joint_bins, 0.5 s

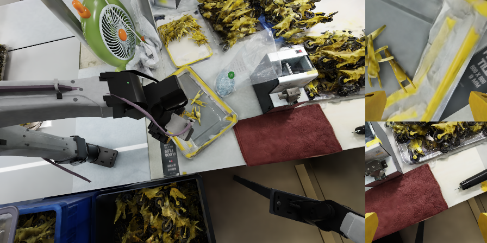R joints -12 77 97 -83 -5 -11, 280 -443 303, 47 -1 -88, 0 -100 1, 94. L joints -57 99 68 -47 11 48, 169 89 76, -4 -28 -96, -96 26 -4, 78. Camera 78 2 540, 24 13 -96, 23 -97 -7

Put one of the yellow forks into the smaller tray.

128 128 128 128 128 128 255 148 149 144 131 136 141 212
